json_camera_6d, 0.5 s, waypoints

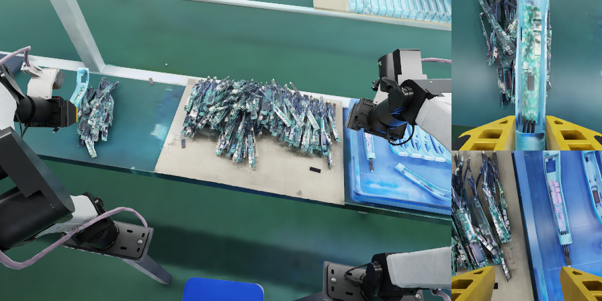R 340 -59 694, 14 10 99, 94 29 -16, 49. L -390 -87 707, 11 -3 99, 99 2 -11, 21. Camera 718, 0 -51 -86
{"right": {"position": [0.340, -0.059, 0.694], "rotation": [0.305, -0.951, 0.054, 0.943, 0.293, -0.159], "gripper": 0.049}, "left": {"position": [-0.390, -0.087, 0.707], "rotation": [0.015, -0.999, -0.029, 0.994, 0.018, -0.107], "gripper": 0.021}}

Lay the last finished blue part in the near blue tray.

{"right": {"position": [0.290, -0.068, 0.689], "rotation": [0.456, -0.874, 0.169, 0.875, 0.406, -0.263], "gripper": 0.054}, "left": {"position": [-0.248, -0.079, 0.673], "rotation": [0.267, -0.959, -0.098, 0.934, 0.282, -0.219], "gripper": 0.008}}
